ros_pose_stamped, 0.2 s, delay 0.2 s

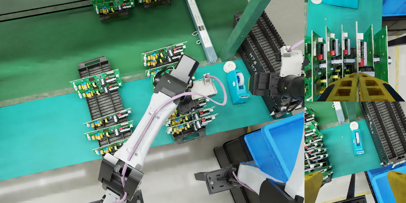R 252 -335 308, 46 -10 -88, -23 -97 0, 94. L 286 -118 185, -1 -46 -89, -100 -5 4, 2. Camera 80 71 939, 30 -7 -95, -23 -97 0
right_pose: {position: {x: 0.2515, y: -0.3350, z: 0.3085}, orientation: {x: 0.963, y: -0.111, z: 0.243, w: 0.026}}
right_gripper: {position: 0.0943}
left_pose: {position: {x: 0.2863, y: -0.1180, z: 0.1854}, orientation: {x: 0.708, y: -0.665, z: 0.158, w: 0.179}}
left_gripper: {position: 0.0019}

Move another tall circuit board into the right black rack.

right_pose: {position: {x: 0.2516, y: -0.3349, z: 0.3085}, orientation: {x: 0.963, y: -0.112, z: 0.243, w: 0.026}}
right_gripper: {position: 0.0944}
left_pose: {position: {x: 0.2852, y: -0.1162, z: 0.1863}, orientation: {x: 0.701, y: -0.666, z: 0.183, w: 0.176}}
left_gripper: {position: 0.0000}
